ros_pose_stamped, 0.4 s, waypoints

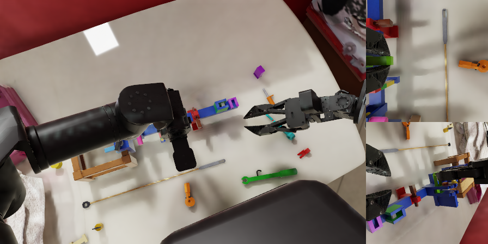R 288 -217 161, 26 78 -57, 95 -32 0, 24. L 331 -4 127, 0 -1 -100, 7 100 -1, 16. Camera 168 29 942, 23 -8 -97, -33 -94 0
right_pose: {position: {x: 0.2876, y: -0.2166, z: 0.1607}, orientation: {x: -0.721, y: -0.517, z: -0.373, w: 0.271}}
right_gripper: {position: 0.0242}
left_pose: {position: {x: 0.3313, y: -0.0040, z: 0.1266}, orientation: {x: -0.034, y: -0.999, z: 0.004, w: 0.002}}
left_gripper: {position: 0.0159}

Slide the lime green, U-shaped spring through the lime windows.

right_pose: {position: {x: 0.2877, y: -0.2165, z: 0.1608}, orientation: {x: -0.721, y: -0.517, z: -0.373, w: 0.271}}
right_gripper: {position: 0.0246}
left_pose: {position: {x: 0.3386, y: -0.0045, z: 0.1261}, orientation: {x: -0.034, y: -0.999, z: 0.004, w: 0.002}}
left_gripper: {position: 0.0000}
